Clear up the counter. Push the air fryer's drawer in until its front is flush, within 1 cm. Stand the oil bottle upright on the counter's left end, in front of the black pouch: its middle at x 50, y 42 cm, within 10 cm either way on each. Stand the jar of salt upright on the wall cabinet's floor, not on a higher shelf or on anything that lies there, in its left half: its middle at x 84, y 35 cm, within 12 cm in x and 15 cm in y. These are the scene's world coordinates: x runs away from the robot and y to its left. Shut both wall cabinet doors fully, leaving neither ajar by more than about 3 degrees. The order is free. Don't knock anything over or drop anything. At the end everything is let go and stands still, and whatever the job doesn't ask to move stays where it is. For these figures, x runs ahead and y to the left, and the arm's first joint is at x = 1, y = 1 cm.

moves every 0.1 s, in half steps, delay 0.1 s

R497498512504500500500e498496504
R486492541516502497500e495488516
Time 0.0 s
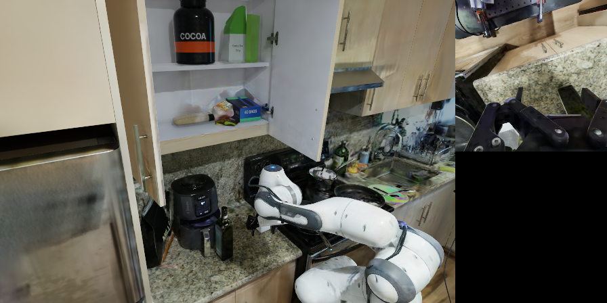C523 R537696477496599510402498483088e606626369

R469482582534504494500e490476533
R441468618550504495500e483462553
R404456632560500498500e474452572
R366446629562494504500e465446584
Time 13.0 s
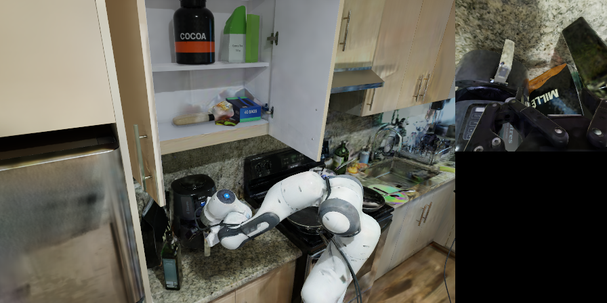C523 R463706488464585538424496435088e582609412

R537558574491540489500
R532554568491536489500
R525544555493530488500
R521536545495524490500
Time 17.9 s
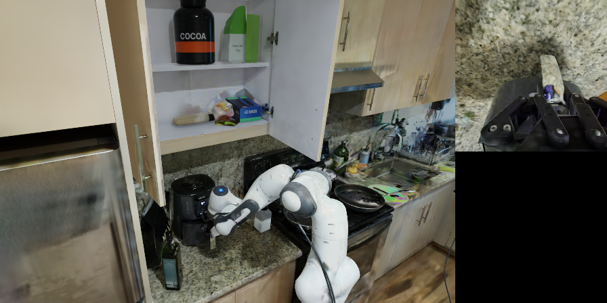C523 R477733523485594529413502451032e565616439

R461500524498484504490
R462500526500488504490
R464500526498490504490
R466500526498492504490
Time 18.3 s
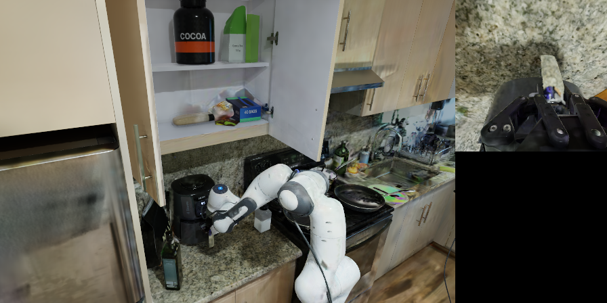C523 R474733527483594529416501446032e564617442

R470500526498494502490
R471500524498494502490
R473500524498494502490
R475500524498494502490
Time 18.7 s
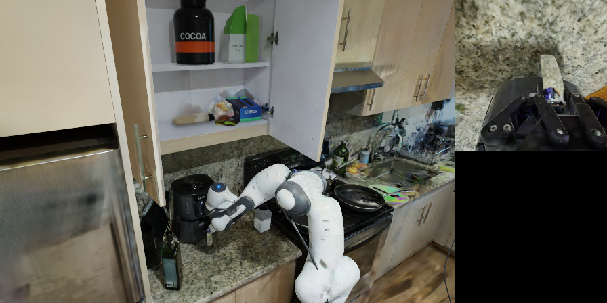C523 R472733530483594528416501446032e563619445

R476500526
R476500526
R476500526500496500490
R474500528
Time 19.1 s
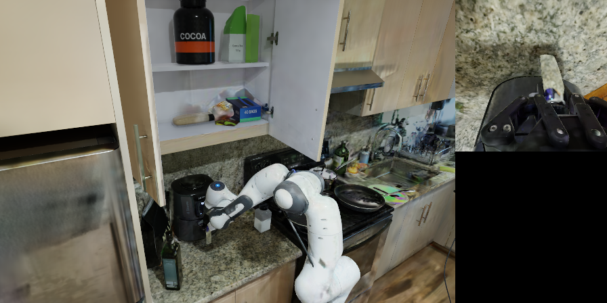C523 R471733532483594528416501446032e562620447

R474500530
R474500532500498502490
R476500530
R478500527
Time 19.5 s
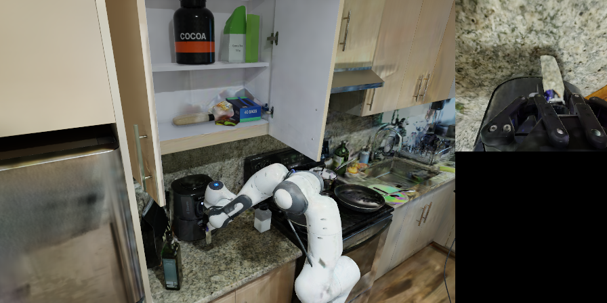C523 R471733532484595527416501447032e562620447

R487500513502498506540
R496500500502498506540
R509458475502498506540
R525418450502498504540
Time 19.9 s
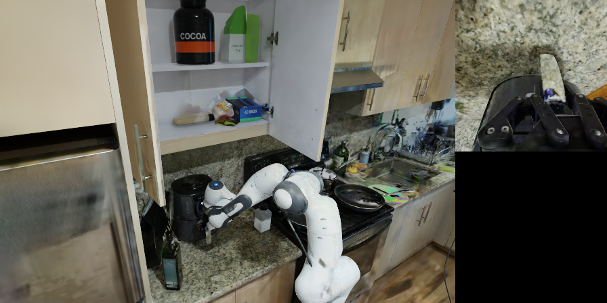C523 R470733533484595527416501446046e562620446

R536394434500498504537
R547380419500498500527
R548412431500498498517
R543450447500498496508
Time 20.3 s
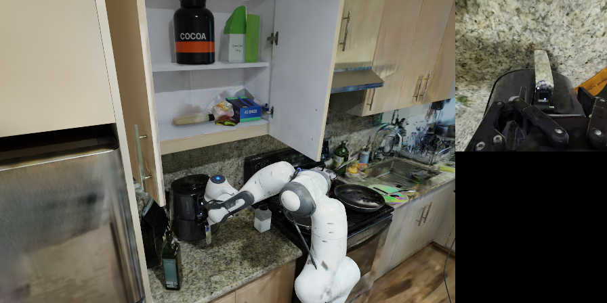C523 R471720528481594528415499447084e565616439

R534484464
R527504476
R519508483
R515506485
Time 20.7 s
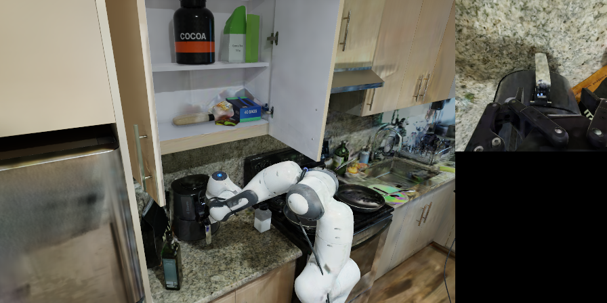C523 R474715524483594529415501447088e569613432

R511500487
R509494489
R506492494
R502494496
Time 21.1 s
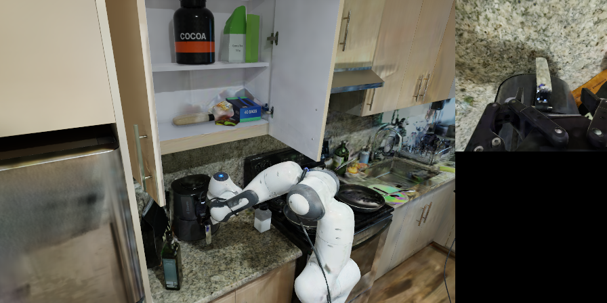C523 R475716523483595527416500447088e569613432

hold
hold
hold
R498502502
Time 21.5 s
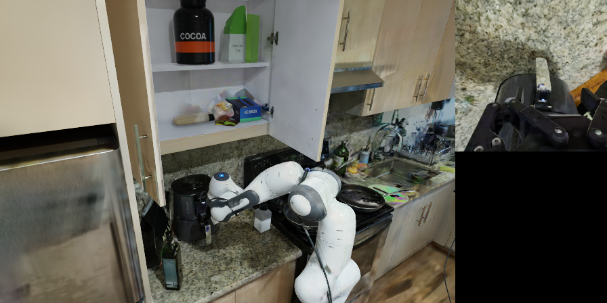C523 R476716522483594528416500446088e570612430

R498502502
R496502502
R496502502
R496502502
R496502502
R496502502
R496502502
R496502502
R496502502
R496502502
R496500502
R496500502
R496498504
R496498504
R519488517514510501500
R542478531526522498500
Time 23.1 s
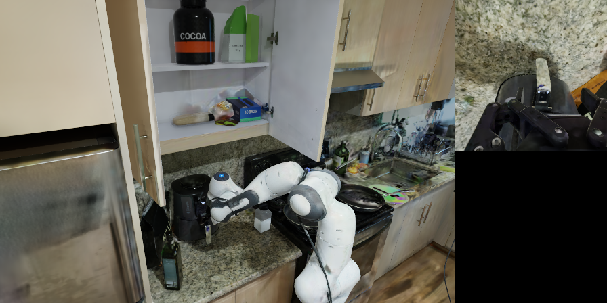C523 R476716522483594528416500446088e570613430

R565470540536532498500
R582468537540538498500
R590462533542540497500
R594460530542540497500
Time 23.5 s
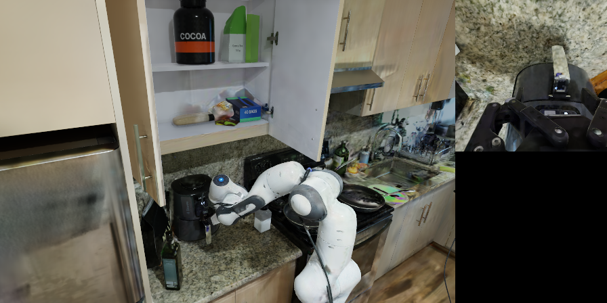C523 R481713530489589544409509460088e571612429

R594460528542540497500
R596462528542542497500
R596468528544542495500
R596474528544542495500
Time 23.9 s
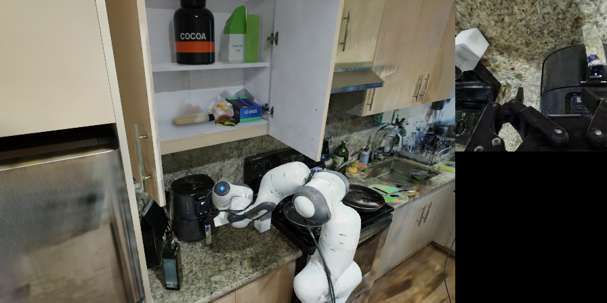C523 R492708537501578562403516481088e573611426

R594480528544542495500
R592486530544542497500
R590494531544540497500
R586502533544540497500
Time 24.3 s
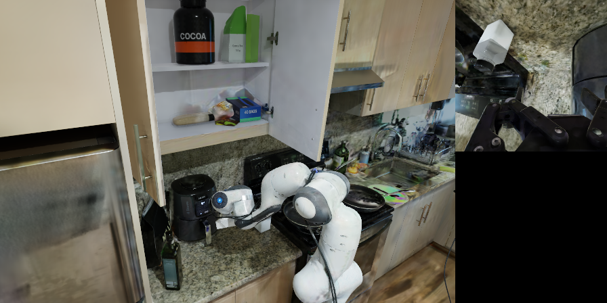C523 R505706543517563576402520505088e573611425

R584516535544540497500
R581524539544538495500
R577534539542538495500
R573540542542538497500
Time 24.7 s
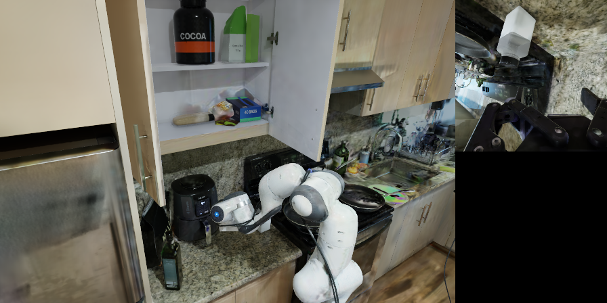C523 R518707548536545582407519530088e570612430

R569542544544536497500
R559542546542534497500
R536532536532524498500
R528528534528522498500
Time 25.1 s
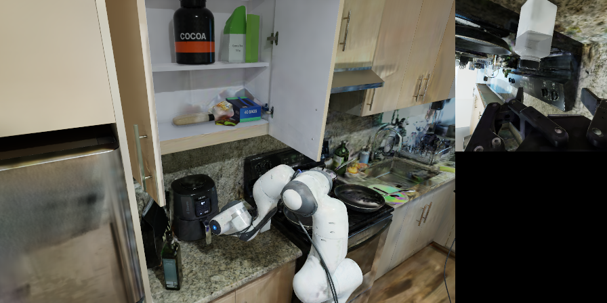C523 R530714553552529580415513551088e566617442

R526520530526518498500
R526514528526518496500
R524512527524516497500
R515508521518510497500
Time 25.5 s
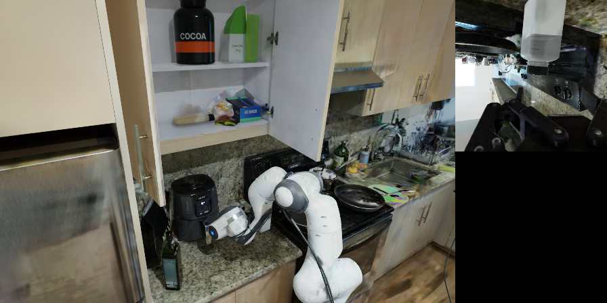C523 R535718556561520577421507561088e562622451

R511506519516508497500
R509502517514506497500
R509498515514506497500
R509498515514506497500
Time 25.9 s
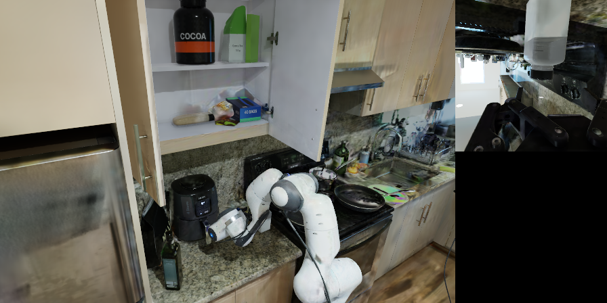C523 R538720558565516574425504566088e560625456

R509500515514506495500
R509500513514504495500
R505498512512502495500
R501494510510500495500
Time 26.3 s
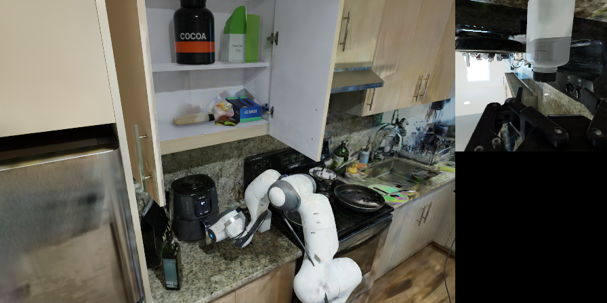C523 R540722560568513572427502569088e559627458

R496490508508500498500
R494488506508498498500
R494488504506498498500
R496488504506498496500
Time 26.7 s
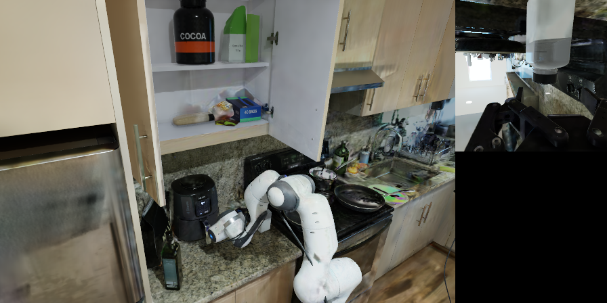C523 R540722560569512572428501569088e559628459

R496490502506498496500
R498494502
hold
hold
